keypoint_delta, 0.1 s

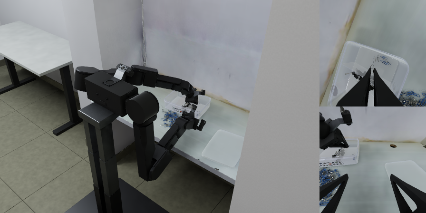R 228 1094 1461, 61 36 71, 76 -1 -65, 99. L 246 1123 1685, 52 83 20, -22 36 -91, 7. Camera 1214, 0 56 83, 100 0 0

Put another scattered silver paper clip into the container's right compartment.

R500500500503500497497500503 L507518501497501508495503500
